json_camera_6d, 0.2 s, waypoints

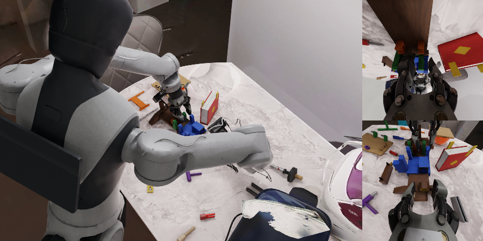R 123 66 1780, -59 -27 76, 73 -58 36, 45. L 19 -19 1858, 33 75 57, 69 -61 39, 30. Camera 1398, 0 -69 -72
{"right": {"position": [0.123, 0.066, 1.780], "rotation": [-0.346, -0.767, -0.541, 0.729, -0.582, 0.359], "gripper": 0.045}, "left": {"position": [0.019, -0.019, 1.858], "rotation": [-0.641, -0.264, 0.721, 0.691, -0.607, 0.393], "gripper": 0.030}}

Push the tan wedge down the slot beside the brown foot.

{"right": {"position": [0.126, 0.068, 1.780], "rotation": [-0.352, -0.768, -0.535, 0.730, -0.583, 0.357], "gripper": 0.046}, "left": {"position": [0.014, -0.018, 1.862], "rotation": [-0.646, -0.275, 0.712, 0.694, -0.601, 0.397], "gripper": 0.030}}
